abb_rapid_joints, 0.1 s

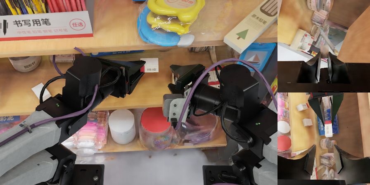R joints 34 30 12 1 -23 -69, 203 -46 156, 51 83 -25, 50 -5 86, 47. L joints -35 43 14 10 -3 -102, 237 36 154, 80 -49 -34, 39 -1 92, 19. Camera -249 6 853, 51 4 -86, 2 -100 -3
T_ROB_R: MoveAbsJ [34.5,29.7,12.4,1.4,-23.2,-69.3], vmax, fine, tool0;
T_ROB_R: g_MoveTo 46.6;
T_ROB_L: MoveAbsJ [-34.8,43.5,13.8,10.0,-3.1,-102.3], vmax, fine, tool0;
T_ROB_L: g_MoveTo 19.0;

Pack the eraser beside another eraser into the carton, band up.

T_ROB_R: MoveAbsJ [33.4,32.0,14.5,2.7,-28.7,-77.4], vmax, fine, tool0;
T_ROB_R: g_MoveTo 47.2;
T_ROB_L: MoveAbsJ [-36.3,45.5,14.0,12.1,-1.1,-106.0], vmax, fine, tool0;
T_ROB_L: g_MoveTo 7.0;
